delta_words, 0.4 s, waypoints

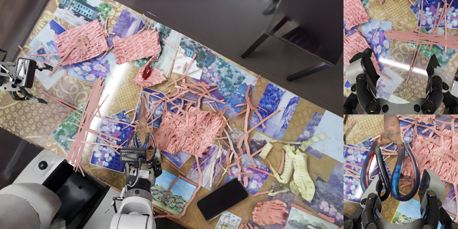R -80 759 -82, 5 70 71, 100 -4 -3, 67. L -366 698 119, 66 75 -7, -16 4 -99, 89. Camera 879, 0 100 5, 100 0 0

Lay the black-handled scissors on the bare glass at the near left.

R left 34 up 12 away 19 ccw 14 close 17 L right 29 down 3 near 51 cw 14 tipleft 4 close 7
